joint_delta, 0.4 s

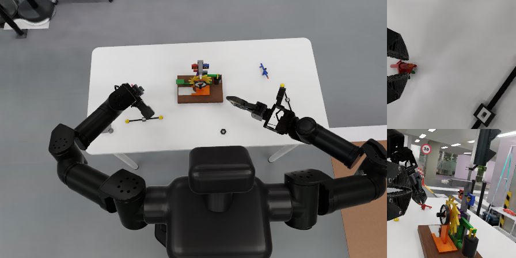R joints -33 -71 63 -111 -132 13 18, 439 -94 204, 50 85 -15, 8 -22 -97, 0. L joints -58 59 -78 -91 -47 -4 -52, 550 337 40, 45 8 -89, -59 77 -23, 20. Camera -24 57 1250, 30 0 -95, -2 -100 -1

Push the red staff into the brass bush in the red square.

L501499500499499502500480
